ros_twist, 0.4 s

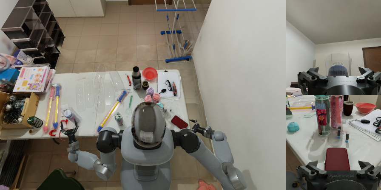R 238 -352 83, 54 65 -53, 77 -64 0, 101. L 234 639 216, 87 23 44, 25 -97 0, 101. Camera -190 14 1410, 48 1 -88, 0 -100 -1

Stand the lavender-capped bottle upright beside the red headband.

right_twist: {linear: {x: 0.000, y: 0.000, z: 0.000}, angular: {x: 0.00, y: 0.00, z: 0.00}}
right_gripper: {position: 0.101}
left_twist: {linear: {x: -0.004, y: -0.001, z: 0.000}, angular: {x: 0.00, y: 0.01, z: 0.00}}
left_gripper: {position: 0.102}
